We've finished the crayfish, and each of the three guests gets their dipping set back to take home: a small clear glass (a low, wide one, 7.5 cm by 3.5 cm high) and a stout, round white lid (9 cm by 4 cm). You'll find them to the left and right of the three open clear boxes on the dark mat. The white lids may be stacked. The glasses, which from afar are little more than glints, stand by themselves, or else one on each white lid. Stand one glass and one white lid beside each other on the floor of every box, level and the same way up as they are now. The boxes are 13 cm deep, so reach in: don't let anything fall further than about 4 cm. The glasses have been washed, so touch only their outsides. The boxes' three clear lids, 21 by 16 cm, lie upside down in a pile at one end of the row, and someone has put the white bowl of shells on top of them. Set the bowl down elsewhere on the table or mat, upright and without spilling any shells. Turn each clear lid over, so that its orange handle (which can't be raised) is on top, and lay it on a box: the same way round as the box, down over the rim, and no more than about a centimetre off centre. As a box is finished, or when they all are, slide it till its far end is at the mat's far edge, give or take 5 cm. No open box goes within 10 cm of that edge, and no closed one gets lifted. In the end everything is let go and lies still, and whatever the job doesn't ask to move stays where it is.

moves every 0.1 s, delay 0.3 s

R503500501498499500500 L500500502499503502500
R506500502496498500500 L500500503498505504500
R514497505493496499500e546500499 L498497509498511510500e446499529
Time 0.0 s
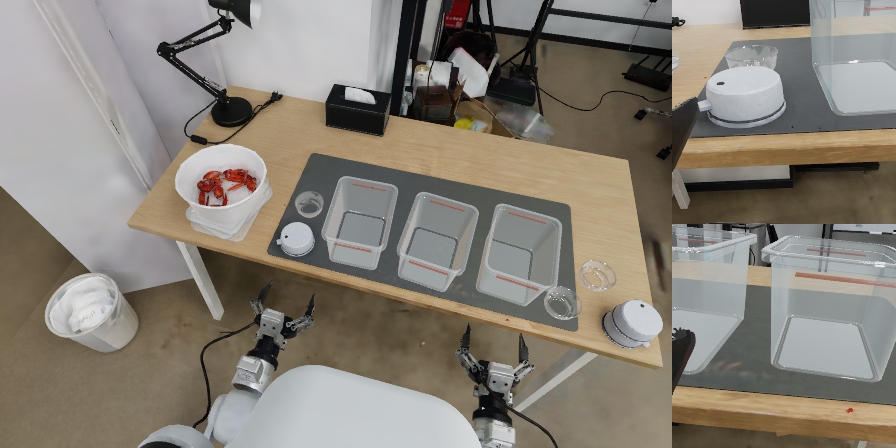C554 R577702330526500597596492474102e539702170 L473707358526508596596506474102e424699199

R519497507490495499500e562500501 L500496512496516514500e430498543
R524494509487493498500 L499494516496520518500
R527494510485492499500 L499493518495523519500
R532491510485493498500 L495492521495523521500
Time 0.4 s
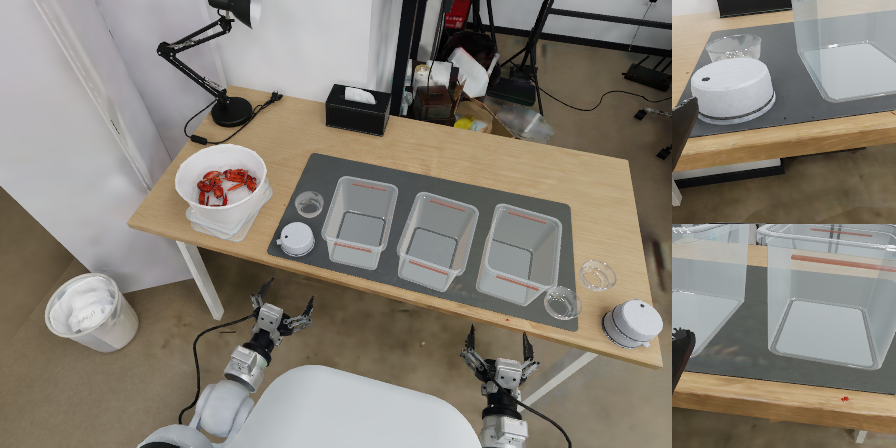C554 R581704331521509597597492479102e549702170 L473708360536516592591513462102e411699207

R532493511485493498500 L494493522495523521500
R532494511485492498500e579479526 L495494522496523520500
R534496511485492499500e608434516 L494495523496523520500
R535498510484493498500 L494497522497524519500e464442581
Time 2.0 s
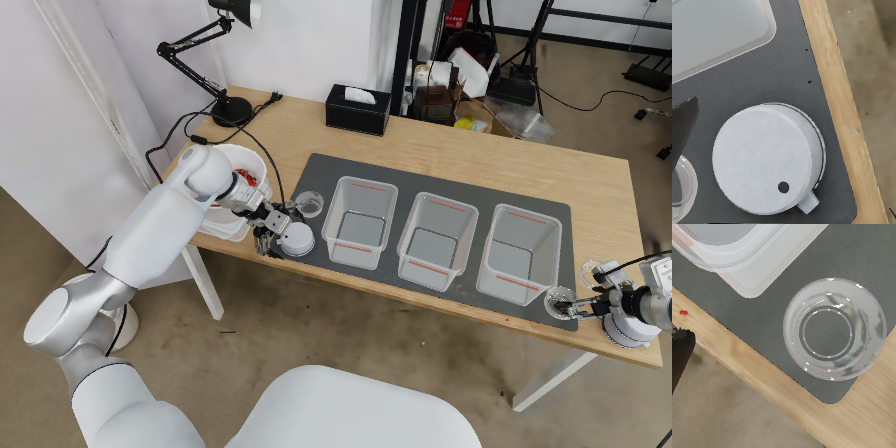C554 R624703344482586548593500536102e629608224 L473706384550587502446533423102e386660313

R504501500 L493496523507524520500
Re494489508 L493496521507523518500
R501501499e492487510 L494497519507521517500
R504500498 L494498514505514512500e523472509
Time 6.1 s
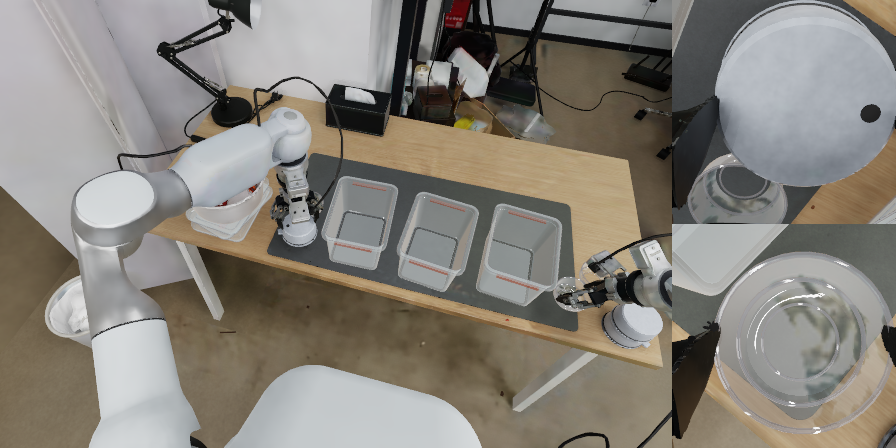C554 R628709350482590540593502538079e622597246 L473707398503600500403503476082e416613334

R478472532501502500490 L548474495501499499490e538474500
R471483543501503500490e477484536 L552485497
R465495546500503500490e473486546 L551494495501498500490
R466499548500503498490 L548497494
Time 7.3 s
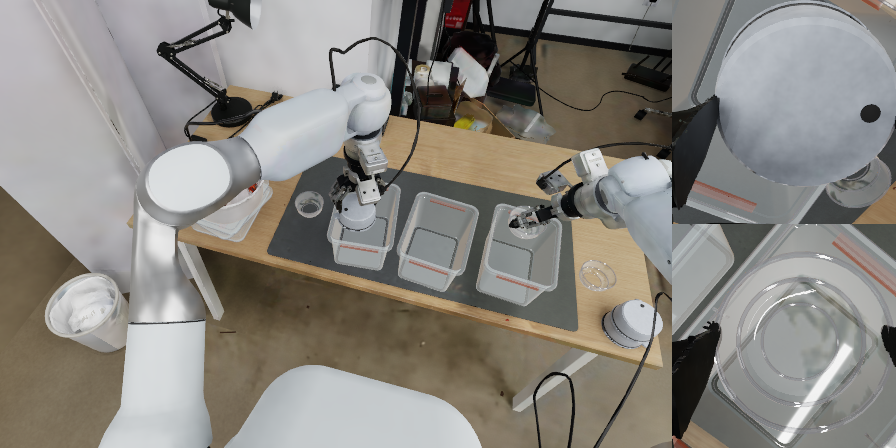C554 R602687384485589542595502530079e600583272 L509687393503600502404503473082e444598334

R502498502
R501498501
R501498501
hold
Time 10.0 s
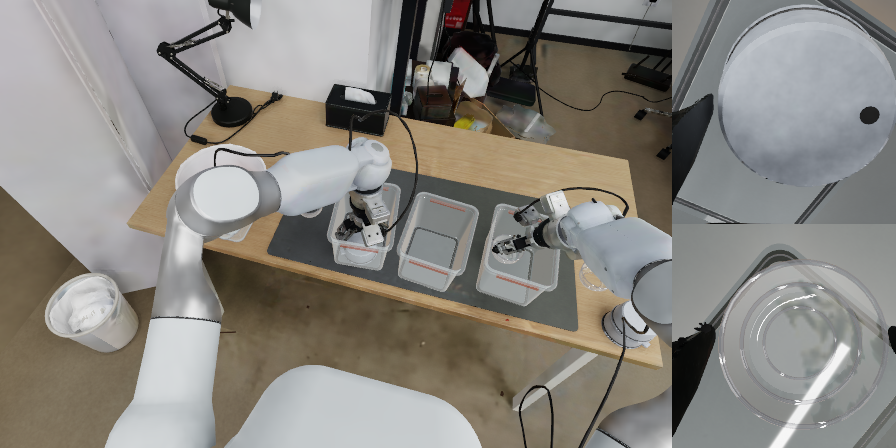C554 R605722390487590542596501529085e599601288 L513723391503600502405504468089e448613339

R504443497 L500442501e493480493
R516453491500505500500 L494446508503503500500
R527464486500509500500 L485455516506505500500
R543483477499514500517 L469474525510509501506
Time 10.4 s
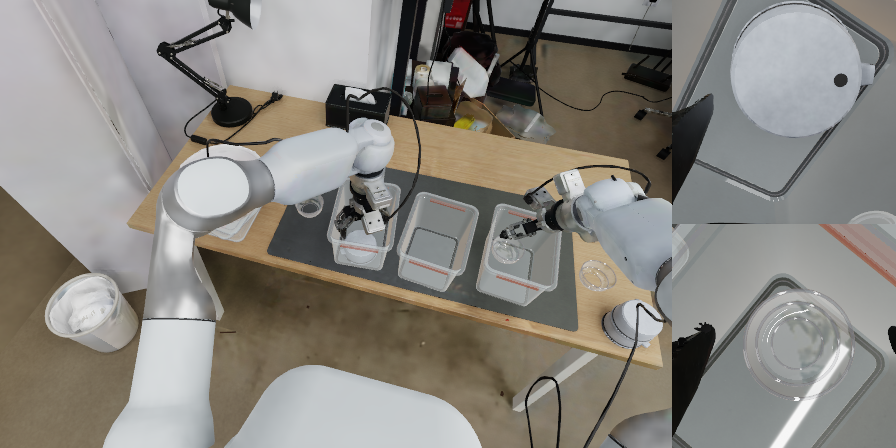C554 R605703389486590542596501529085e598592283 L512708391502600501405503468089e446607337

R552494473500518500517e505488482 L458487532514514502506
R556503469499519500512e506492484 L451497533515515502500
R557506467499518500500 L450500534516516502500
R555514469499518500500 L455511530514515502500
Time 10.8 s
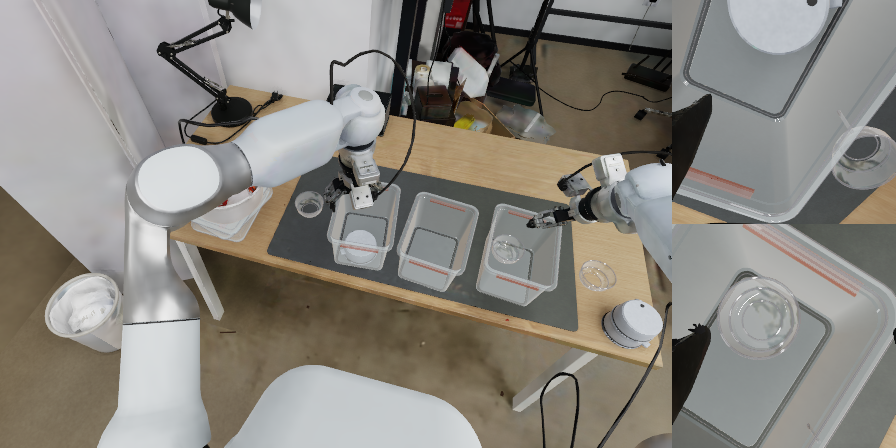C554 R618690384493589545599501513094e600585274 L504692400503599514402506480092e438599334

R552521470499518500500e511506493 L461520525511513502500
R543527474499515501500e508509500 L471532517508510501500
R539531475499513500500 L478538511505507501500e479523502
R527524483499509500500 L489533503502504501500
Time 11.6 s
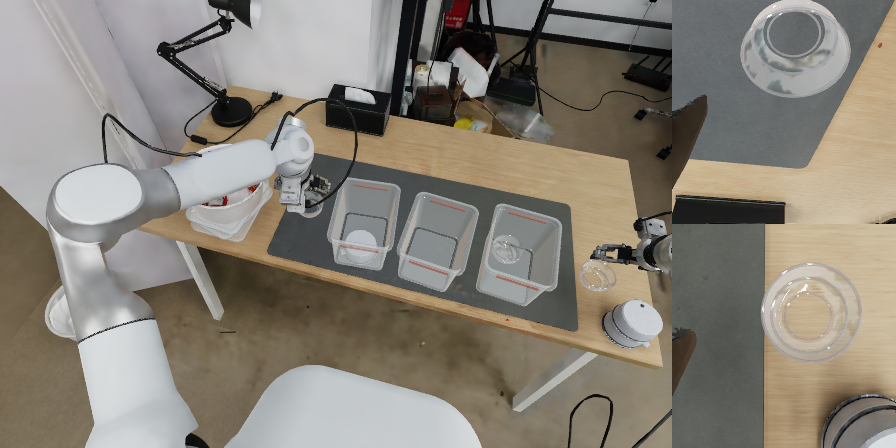C554 R654702366512589543596501471101e607588268 L476705421508590542401503512094e413606330

R501502498
R500502498
R500502499
hold
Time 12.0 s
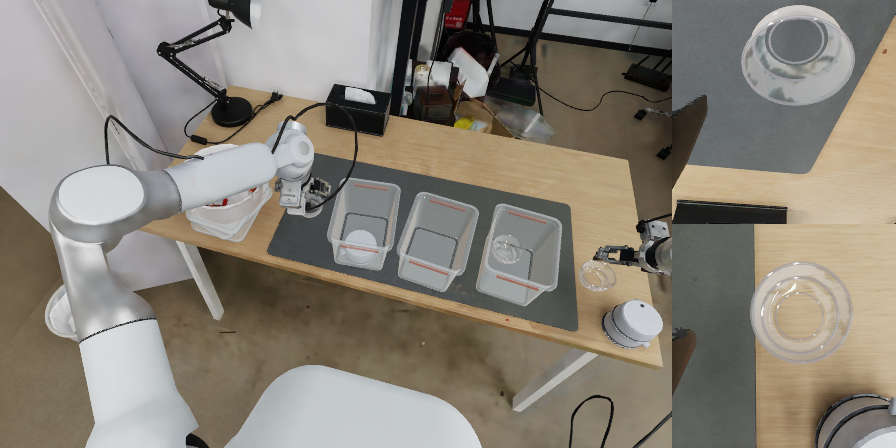C554 R656703366513589543595501469101e606588269 L477706421508591542401503513094e413607331

hold
hold
hold
R501505501 L500505502
R501509502 L501509504
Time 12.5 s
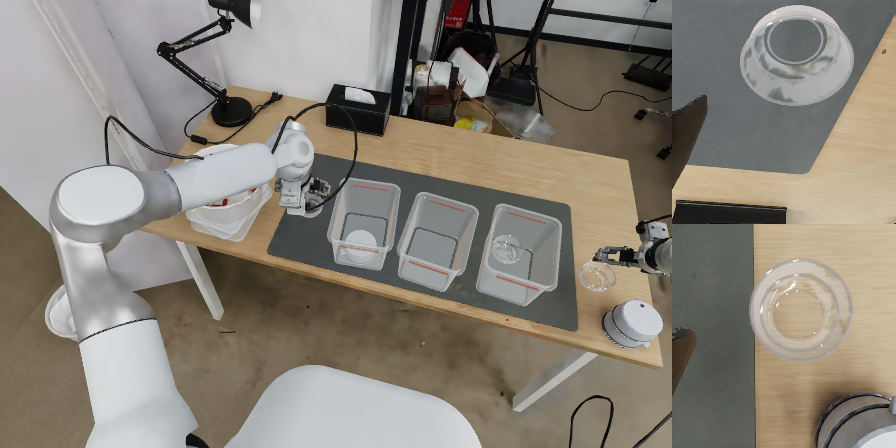C554 R656704366513589543595501469101e606589270 L476706421508591542401503513094e413607331

R502521506 L501520507
R503530510 L502528511
R503537509e502526521 L500534512
R503536510e502527520 L500534513
R503529508 L500527511
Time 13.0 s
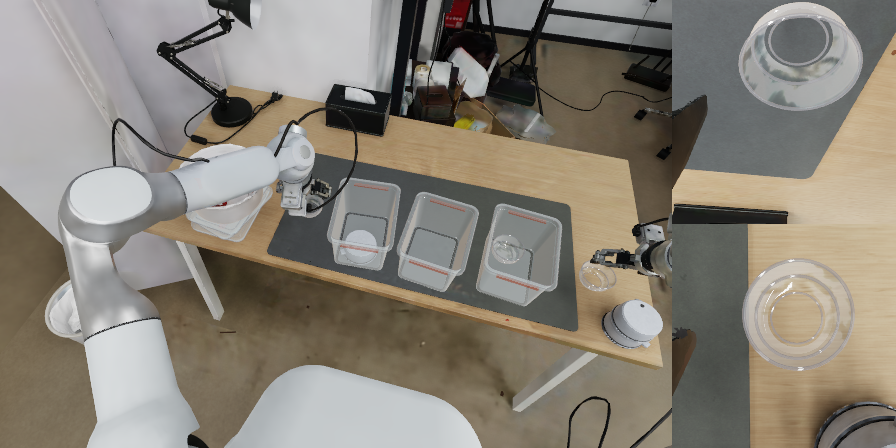C554 R657709367513589543595501469101e607592272 L477712424509590542401503513094e415610333

R502522506 L499521508
R501512505 L499512506
R499507504 L500507503
R499502504500500500460 L501503501501500500460
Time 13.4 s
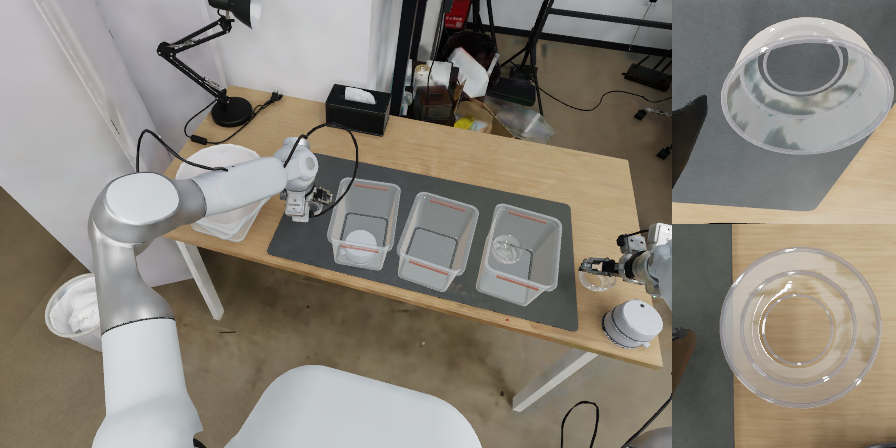C554 R658723370513590542595501469101e608602279 L477723428508590542401503513094e420616336

R499500503500500500460 L501501500500501500460
R499499502501500500460 L500501498499501500460e503495500
R499500501501500501460 L499501498500500500460e503495500
R499500500500500501460 L499501499500500501460
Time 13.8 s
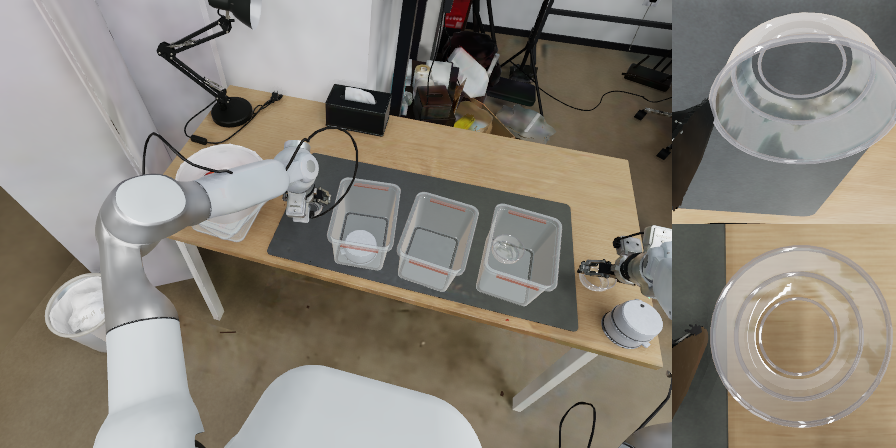C554 R658726371513590542595500469084e608604280 L477726430508590543401503512082e421618337

R499500500500500500460 L501501498499500501460
R499499501
R499498501 L500500499
R498487501 L500489499
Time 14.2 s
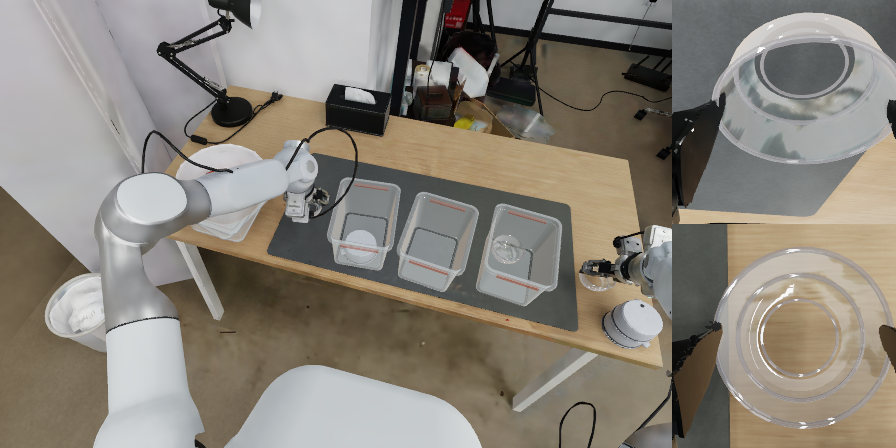C554 R658726371513590542595501469077e608604280 L477726430508590542401503513079e422617337

R496476501 L500478499
R490459504500498500490 L501458502
R483451505500496500490 L502445503
R476444508501495500490 L507436501
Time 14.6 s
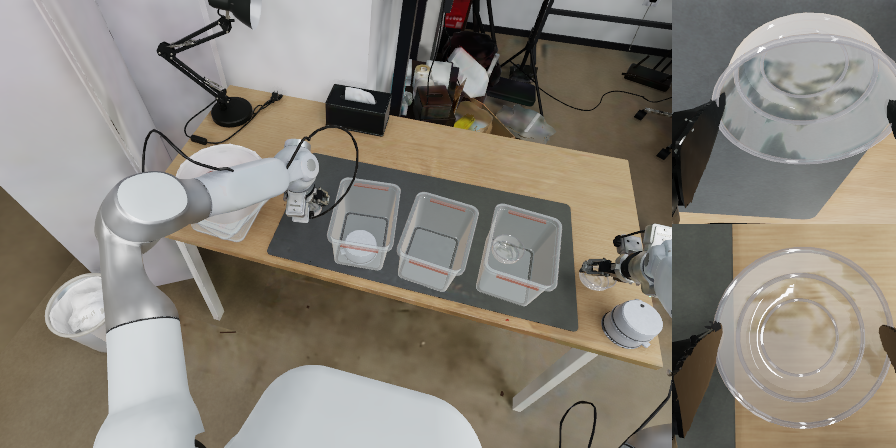C554 R657723371513590542595501469077e608602279 L477724429508591541401503513079e422615336

R471444507501495500490 L511435498502501499490
R466446508500495499490 L521441492
R464449509500494499490 L527447488501502499490
R457462510500492500490 L540463480501504500490
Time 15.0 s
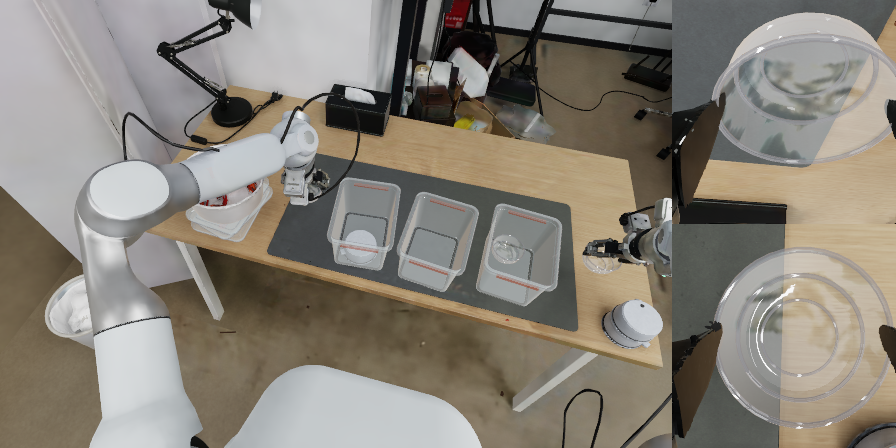C554 R649703373510590543597502474077e603590275 L478704428508591541401503513079e420606333

R451474512501492500490 L545474477501503500490
R442489513500491500490e471482506 L552488470500504500490
R438496514500490500490e471485510 L554494470501504500490
R438501512499489500490 L547500473501503500490
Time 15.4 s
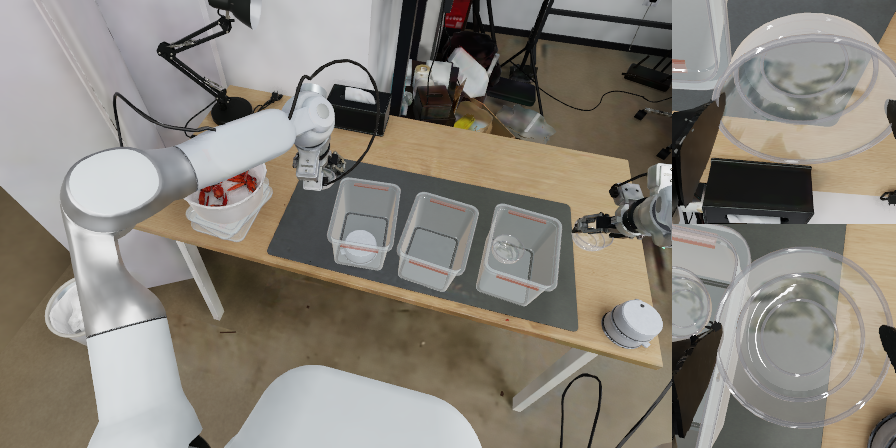C554 R634686377507590544599501483077e595579271 L490686422509591541401503515079e423597330

R438500512500490500490 L540503478500503500490
R436499514500489500490 L523504487
R436499514500489500490 L513505493e505506504
R437499515500489500490e491500506 L504503498e500506503
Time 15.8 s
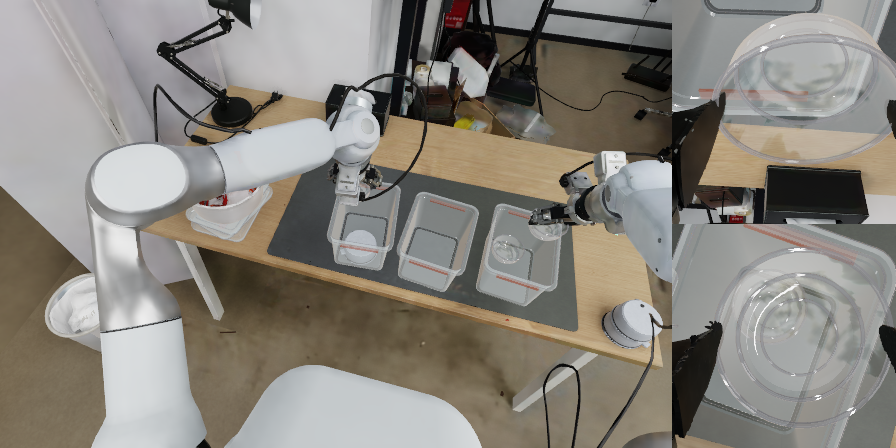C554 R606684383499590544600501499077e585573275 L512686409512590541402503520079e433594331

R436500514500490500490e494502507 L503500500
R435501514500490501490 L500498502
R435501514500489500490 L500497502
R446503512500491500490 L500497501
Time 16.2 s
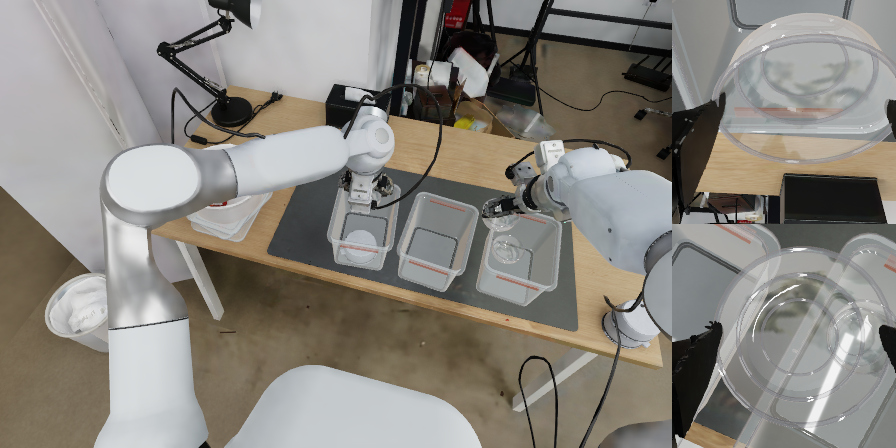C554 R584683388494590544599501512077e578572278 L515688407512591541402503521079e435595332

R455504511500493500490e499509511 L500497501
R473506507500495500490e508510508 L500498501
R483506505501497501490 L500498501
R495503503
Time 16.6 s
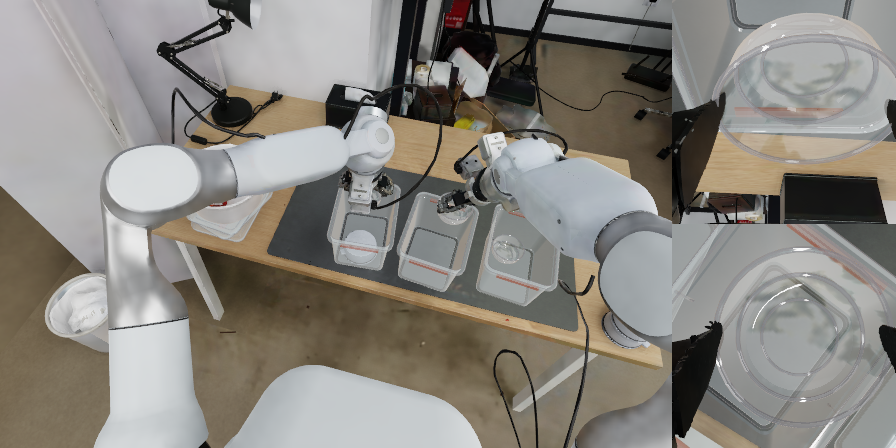C554 R560684392488590542597501526077e573573282 L515688407512591541402503521079e435595332

hold
hold
hold
R501506501 L501505502
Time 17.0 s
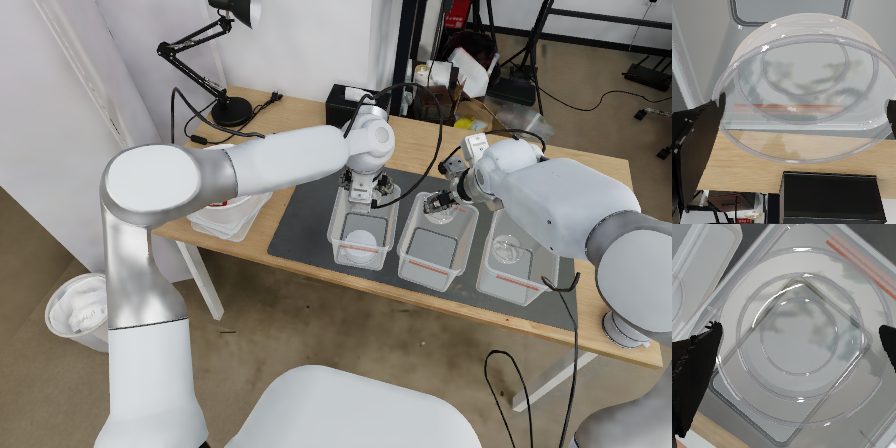C554 R554686394486590542596501529077e574576284 L515687407512590541402503521079e435595332

R501511502 L501510504
R503524505 L503525508
R505533509e512524516 L504536511
R507544509e516531519 L503547511
R504547510 L503550513
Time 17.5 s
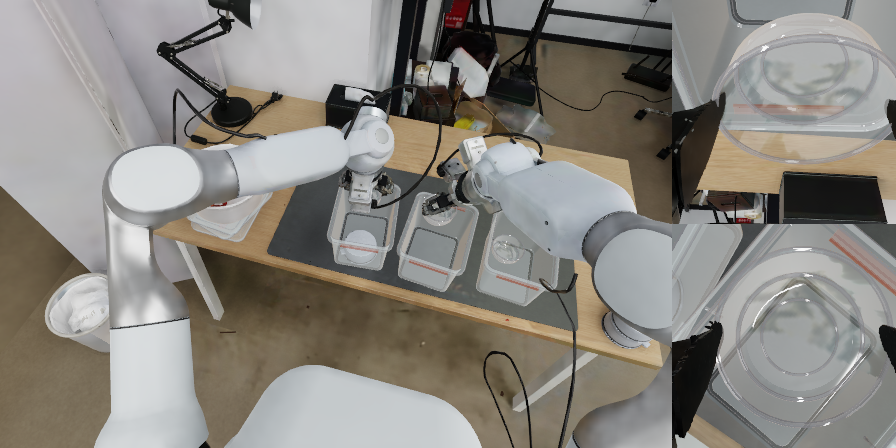C554 R554689395486589543596501529077e575578286 L516689409512590541402504521079e436597333

R503547507 L502550509e508534513
R504544505 L500548506e504534511
R503537502e513528511 L501541501
R504532500e516526507 L501534499
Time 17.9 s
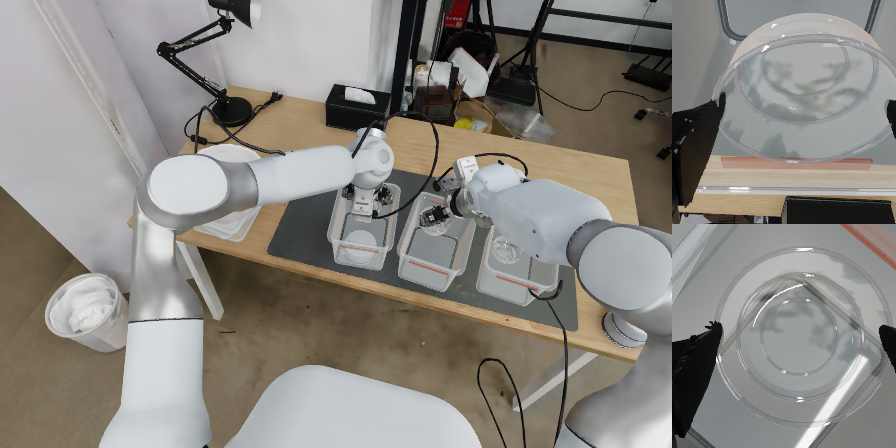C554 R555707398486589543596501529077e579589293 L517706414512590542402503521079e440606337

R500520500 L501523498
R500513501 L500517498
R501505503500501500514 L500509500500501501514
R502502502500501500508 L501505499500501501506e497508502
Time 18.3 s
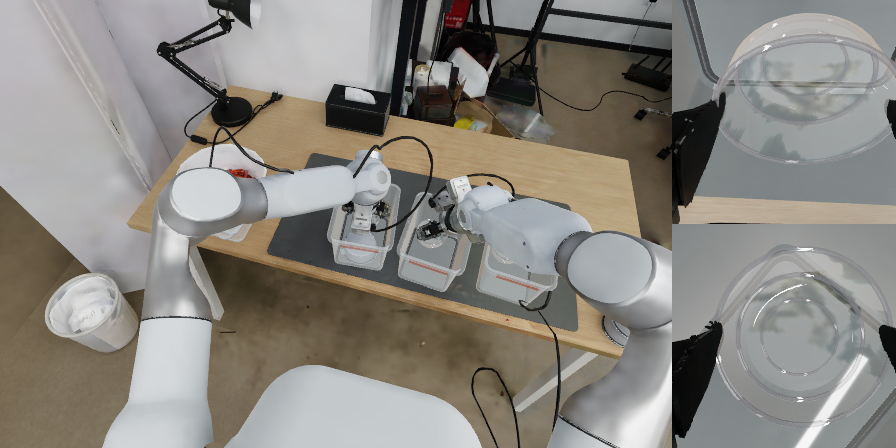C554 R556721398486590542596501529077e582599298 L517721415512590541402504520079e442616340

R501499501500500500506e508505498 L501502499e496507501
R501499501e509505497 L501502498
R501492501 L500493499
R501484500 L499485499
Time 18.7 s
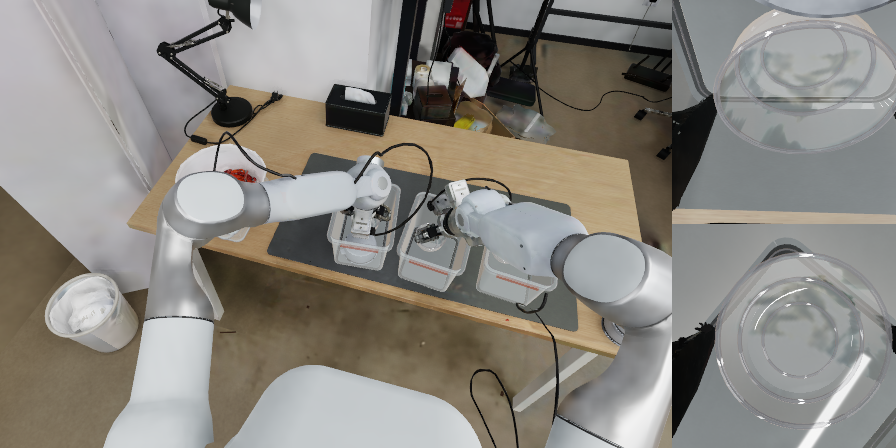C554 R556724399486590542596501529085e583601298 L517724415511590542402503521086e442618340

R502467501 L500467500
R501455500 L501455499
R502444501 L501443500501500499500
R503440499 L499438499500499498500e486480493
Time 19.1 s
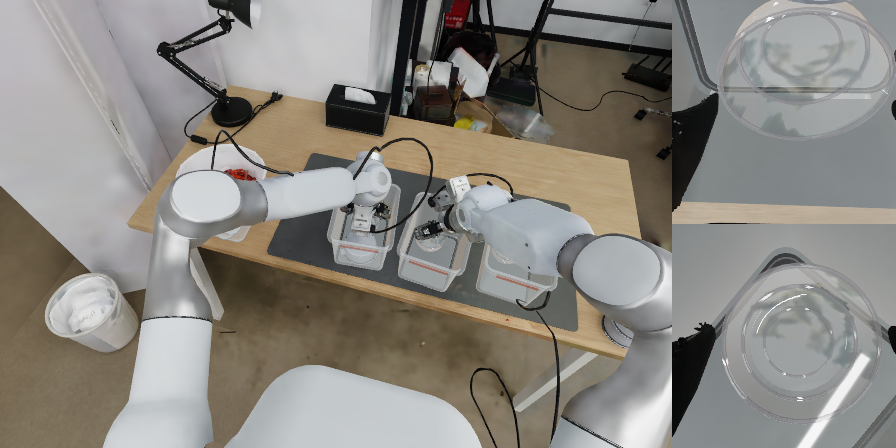C554 R556719399486590542596501529085e584599297 L517719415511591541402502521085e441616340

R516451492500497499500 L488447497498492494500e475486492
R526462486499495499500 L479457496496486489500
R543482476497495498517 L459475494493477485460
R552492471496493497517e510486479 L449484491492471481460
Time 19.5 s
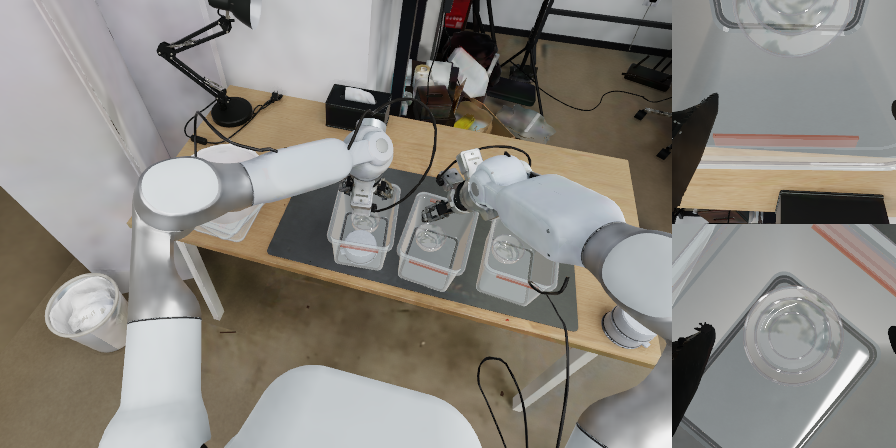C554 R557698398486590542595501530085e585589290 L516698415512591540402505517085e435608337

R558499466495493497512e507487481 L441493489490468479471
R561499467496493496500 L442495487489467478490
R561500467496493496500 L441495488490466478500e434527470
R559500467496493496500 L441495487490466478500e438531466
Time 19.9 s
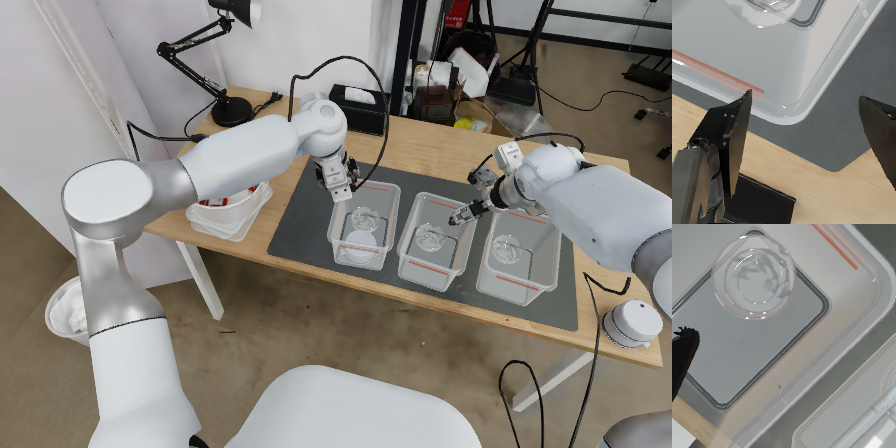C554 R576691386484592535591500541101e591583280 L495687412522591536409532473047e412609330

R559499468497493497500e509497488 L443496486489467477500
R559499468496493497500e509500490 L442496488489467478500
R562500467495493496500 L441495489490466478500
R560499469497493497500 L441495489490466478500
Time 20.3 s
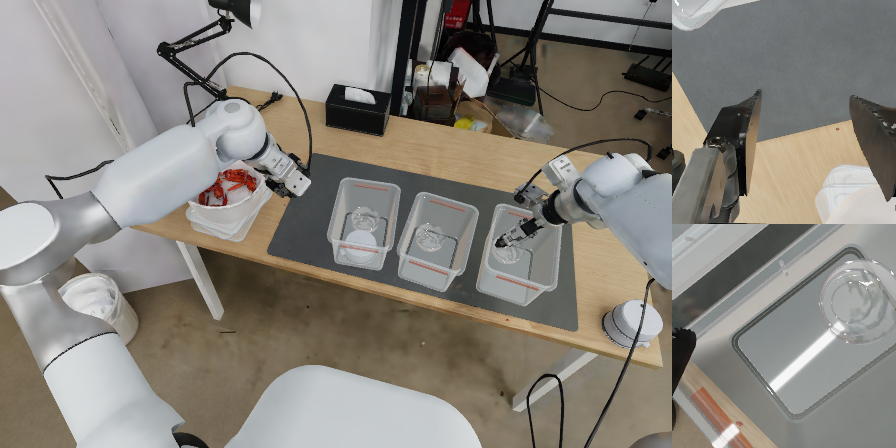C554 R596691374484595529586499551101e595581275 L473685408531588536444548432046e389617318

R560501469497493496500 L441495488490467478500
R560503468496493496500 L440495489490466478500
R559504468496492497500 L446496491491469480500
R560505467496493497500e523520491 L453496492492474483500
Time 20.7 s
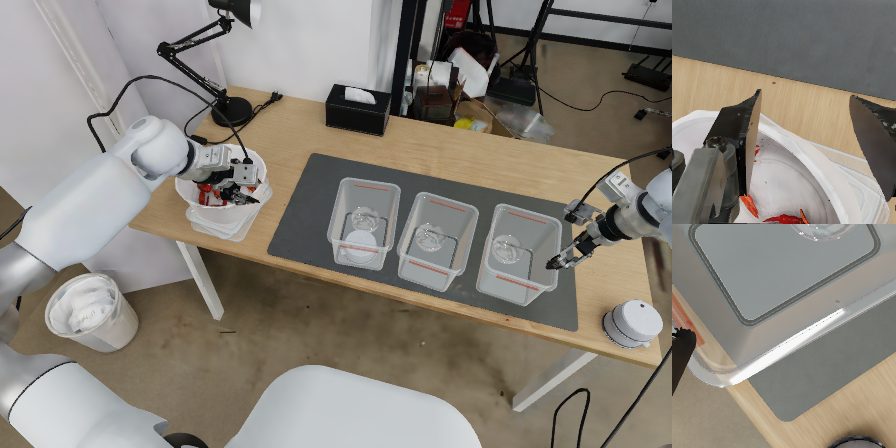C554 R620691360485597521579499562101e600582271 L449682404541582541502544410046e371626299

R561506468496493496500e523522492 L468497494495483489500
R558505470497493497500 L479498497497489493500
R552504473497494497500 L493499498499495497500
R549504474497495497500 L498499499
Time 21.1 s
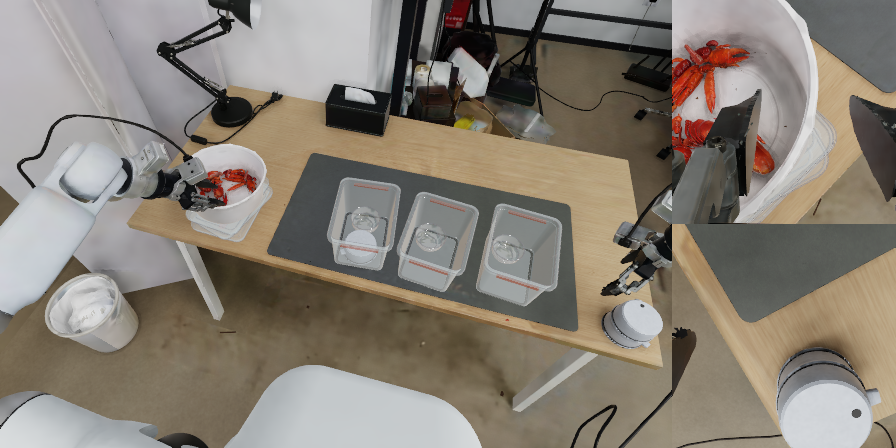C554 R643692346488598513570500572101e607588268 L428680401543576549549525417046e363634283

R535504482498497498500
R524503488499499498500
R512502494
R506502497
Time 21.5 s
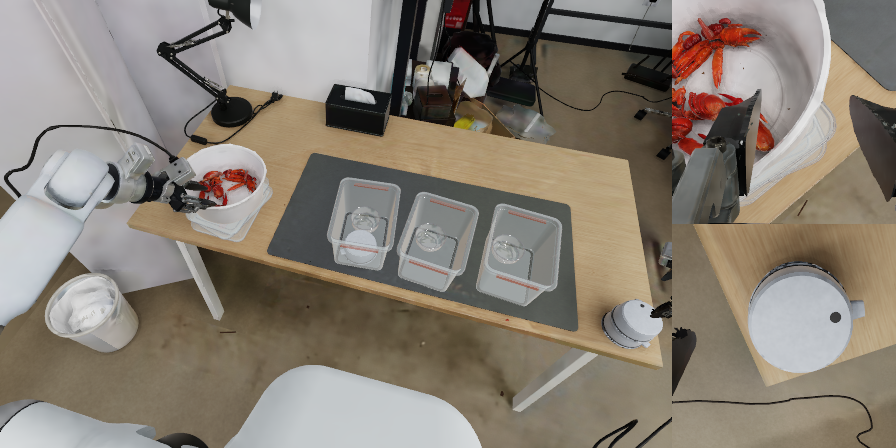C554 R662693335489599507562501579101e612596268 L424680401543575550556522420046e361635279

R503502497
R502502498
R502502498
R502502498
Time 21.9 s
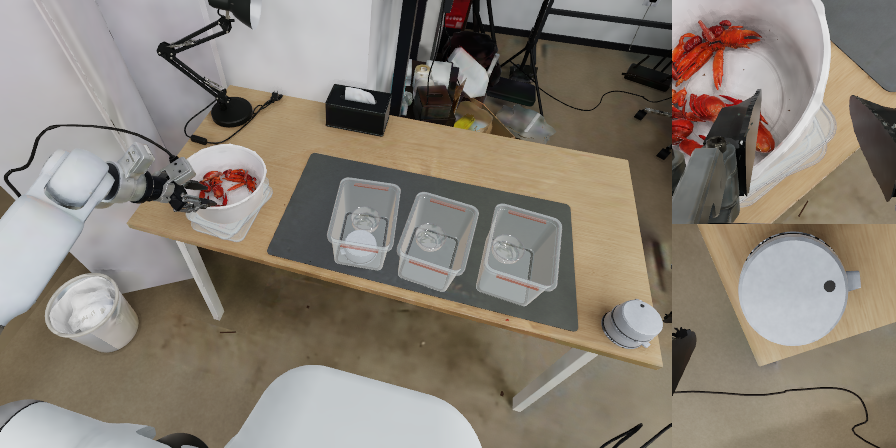C554 R666693334491599507561500579101e614598268 L424680401543575551556522420046e361635279

R502502499
R501501500
hold
hold
hold
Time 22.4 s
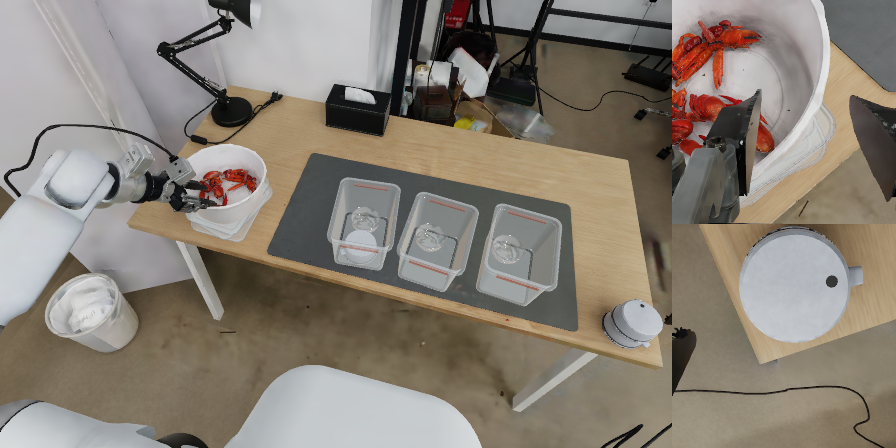C554 R666694333491599507561501579101e614598268 L424680401543575550556522420046e362635279

R499505500 L503504501
R499510500 L505509502
R496522499 L513519504
R494532500 L519528507
R493538499 L523535510
R493538499 L522537513
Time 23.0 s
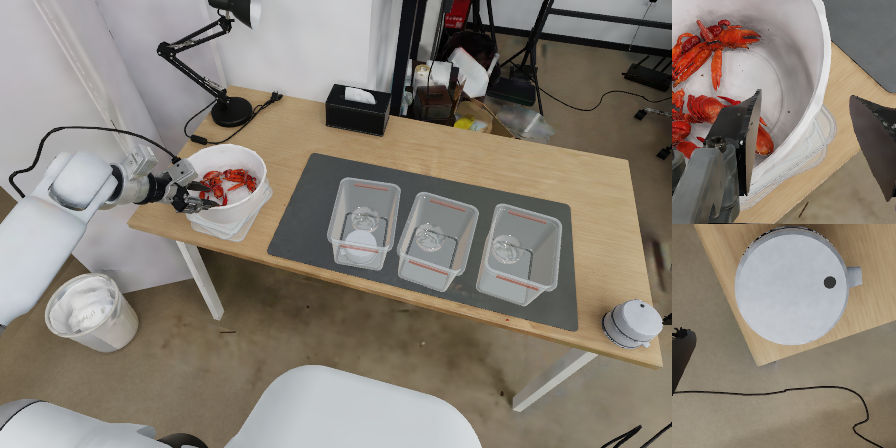C554 R667696333491599507562500579101e614599268 L425682402543575551556522420046e362635280

R494529499 L517532513
R495521499 L512526512
R498511500500500500460 L507516509
R498506499500500500460 L504510505
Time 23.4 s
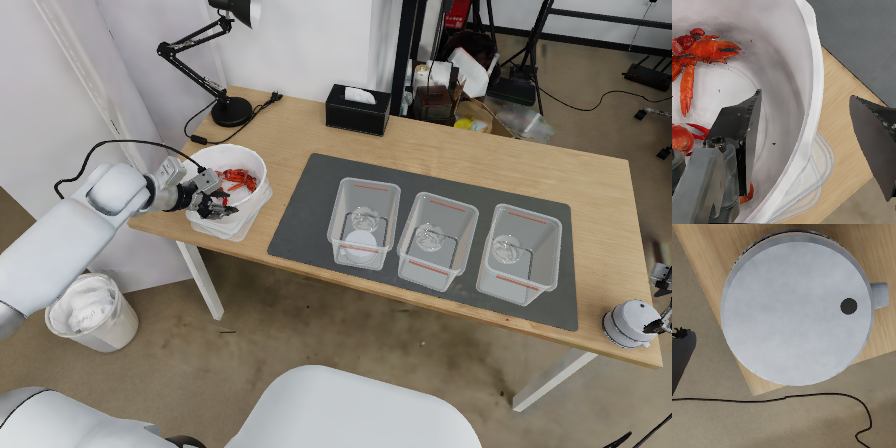C554 R665710334491599507562500579101e615603270 L435694406543575551556522420046e364633286

R498503500500500500460 L500504503500500500460
R499502499500500501460 L500502502500500500460
R499502499500500501460 L500501501500500499467
R499502499499500500460 L500501501500500499487
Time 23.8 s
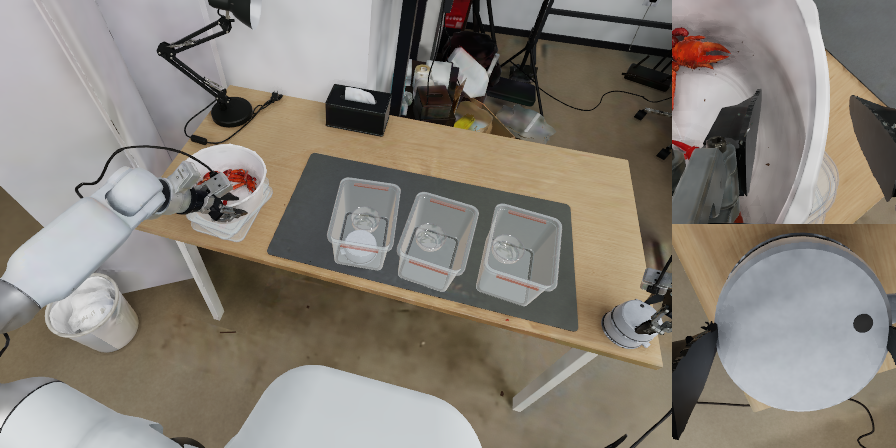C554 R664714334491599507562500579080e615604270 L437700409543575550555522420039e366633291

R499502499 L499501500499500500492
R499502499 L499502500499500500492
R499502499 L499502500500500500492
R499498499 L499501499
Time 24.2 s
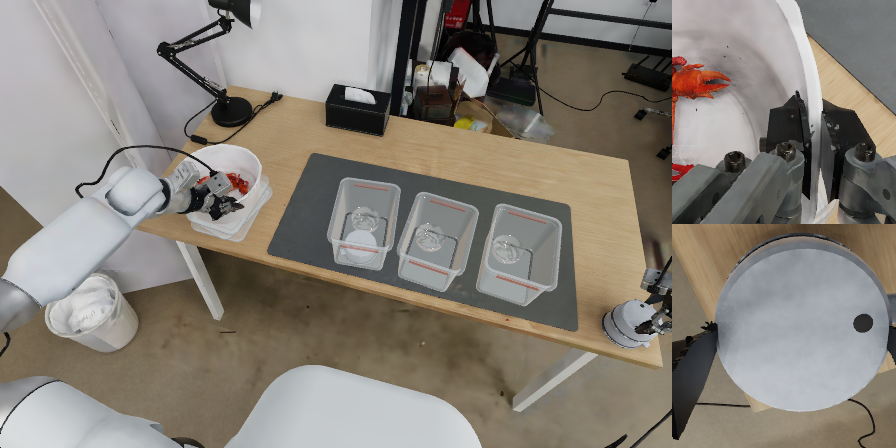C554 R664714334491599507562500579080e615605270 L438700410544574550555522420009e366632291

R499495499
R493482502500497500490 L500500499
R489470507500494500490 L500498499
R476458517501487500490 L500492500502500502492
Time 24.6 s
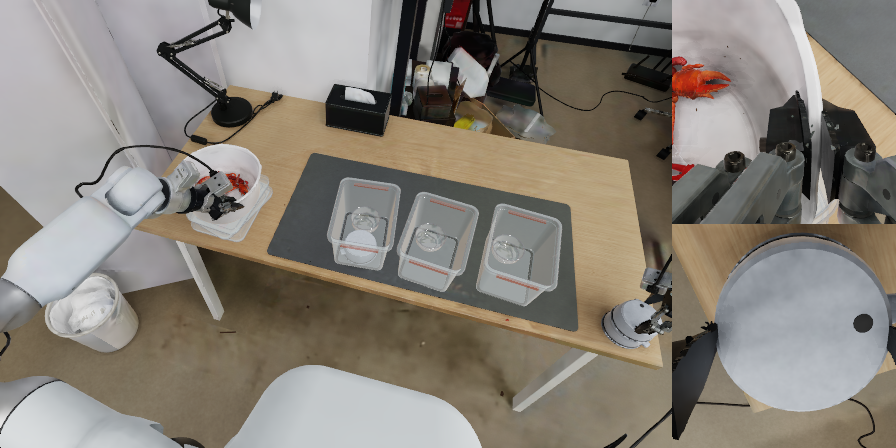C554 R664714334491599507562500579080e615604271 L437700410544574550555522420009e366632291

R467455522501482500490 L501485502504500503492
R457455527501479500490 L507481510506500503492
R454458528501477499490 L512479518507500503493
R450463529501476500490 L519485527505501502493
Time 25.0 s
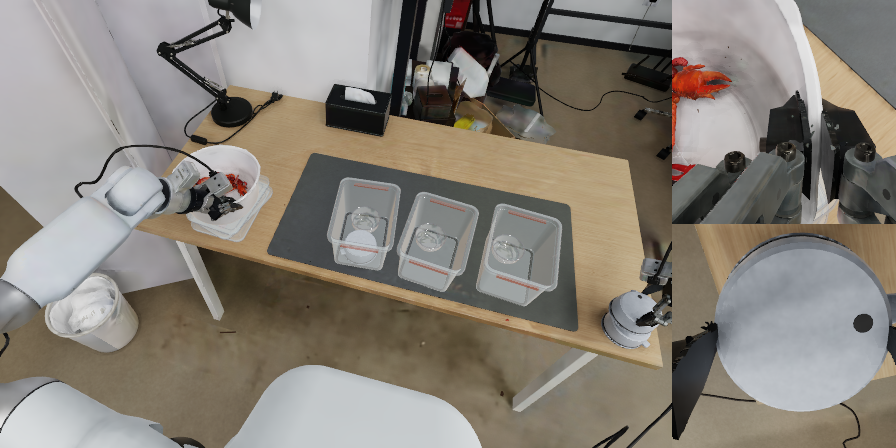C554 R657703336490599504551502586080e612598271 L437699409542575551555523420008e366632291

R449467530501475500490 L523490535
R447478530501474500490 L523494540
R445485531501473500490 L521496541
R443493531500472500490 L522496541
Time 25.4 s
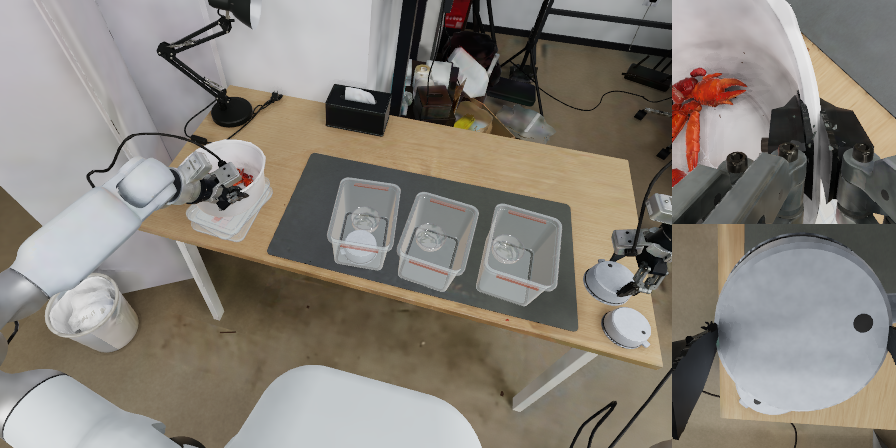C554 R639688346489599501519501598080e604590274 L442695417539574555554530421007e369631296

R442497532500472500490 L521497542
R451500529501476500490 L521496542
R460502524501480499490e491510515 L521496542
R476504516501488499490e500510508 L521499541
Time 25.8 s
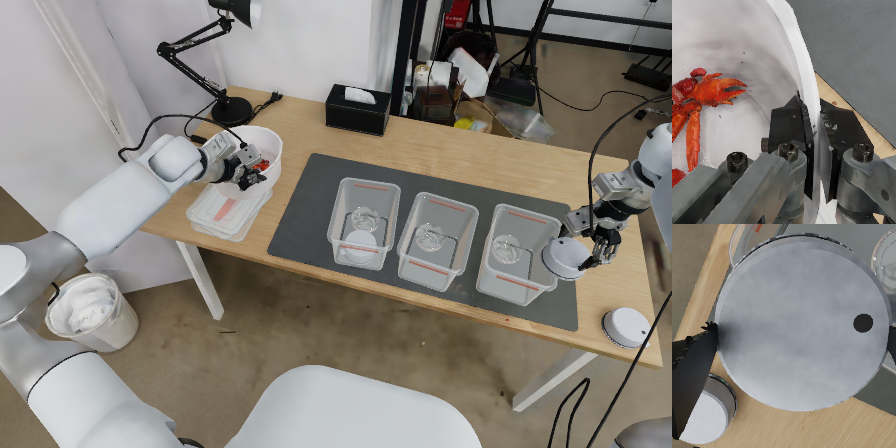C554 R618684358488599496479501598080e595588282 L452696432539574555554530421007e380629311

R482504511501494501490 L520503540
R495500505 L517511538
R498498504 L517515536
R500496503 L514517532
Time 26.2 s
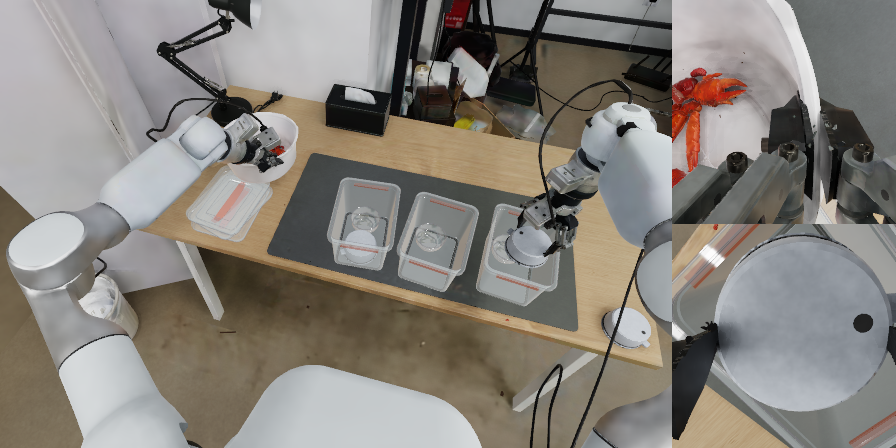C554 R604686366490599494456501590080e591591287 L462697447540574555553530421007e394629325

R500497502e507503497 L512515529
R500497502e507503497 L506509521
R498497502 L503504514
R500498501 L500498509
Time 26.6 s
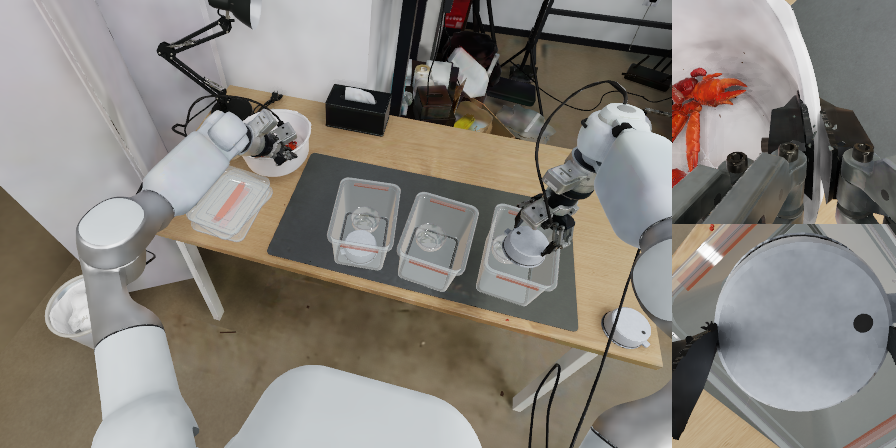C554 R604686367491599494455501589080e591592288 L470705459540574555553530421007e409633334

R502498501 L502496504
R502498501 L502495503
L502495502
L502495502
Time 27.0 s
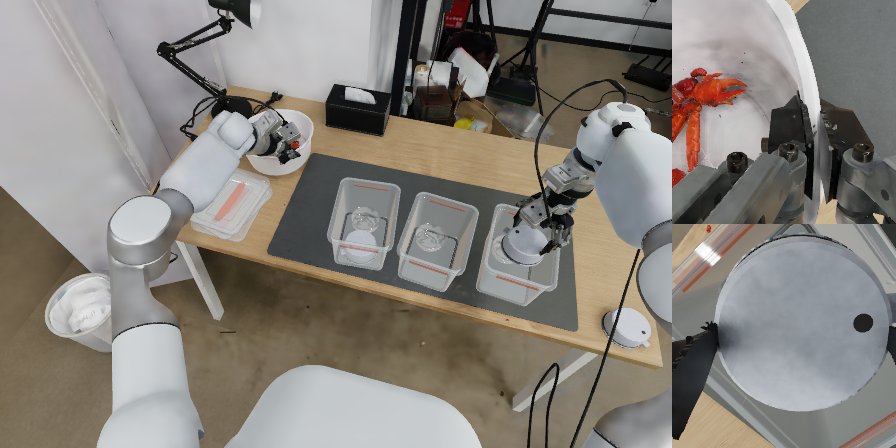C554 R603686367490599494455501589080e592592288 L471708464539574555554531421007e416636337

L503495502
L502496502
L501497501
L501497501
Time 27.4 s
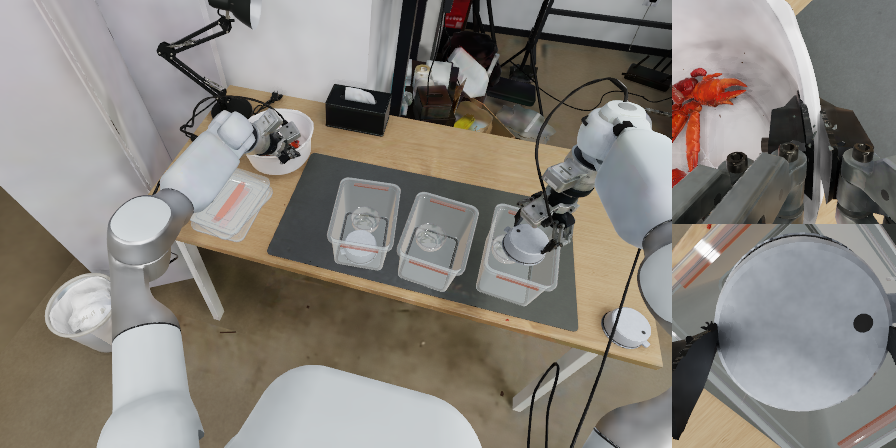C554 R603686368490599494455501589080e592592288 L471707464539573556554531422007e416636337

hold
hold
hold
hold
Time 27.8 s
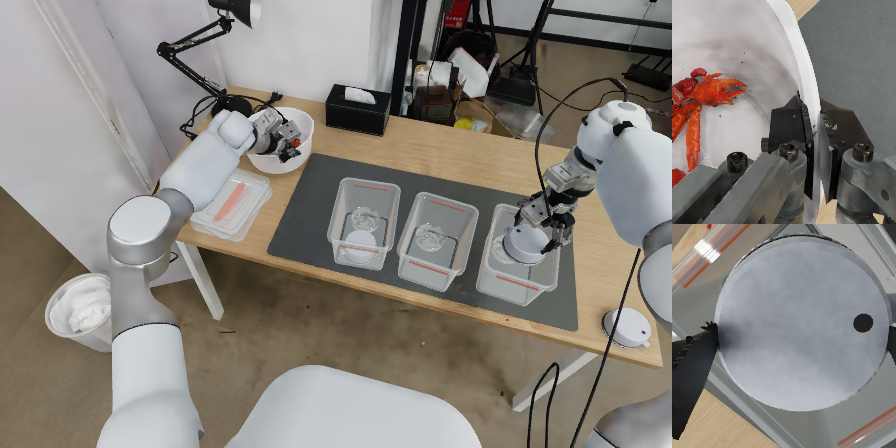C554 R603686368490599494455501589080e592593288 L471707464539573556554531422007e416636337

R500506499 L500502500
R500511499 L500504500
R499525497 L500509500
R499536495 L499513499
R499547493e511517503 L499515499
R499551493e513522503 L499516500
